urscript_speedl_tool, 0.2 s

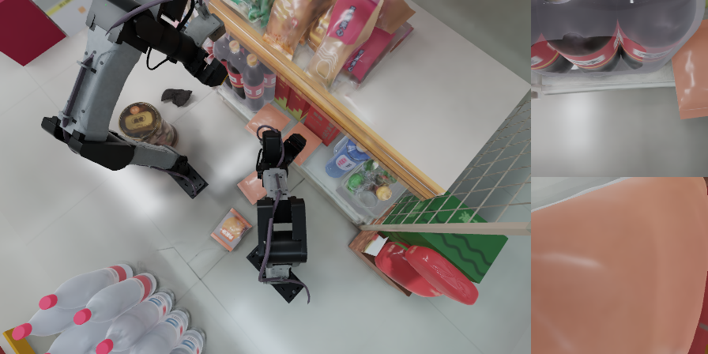R 119 779 287, 57 62 54, 43 -78 45, 62. L -147 504 421, 36 87 35, 69 1 -73, 94. Camera 939, 1 98 22, 100 -1 0

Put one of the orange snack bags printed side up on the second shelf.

speedl(in_tool([0.001, 0.000, 0.001, -0.09, 0.01, -0.01]), a=5) # right
rq_move(99) # right
speedl(in_tool([0.000, 0.000, 0.000, 0.00, 0.00, 0.00]), a=5) # left
rq_move(0) # left
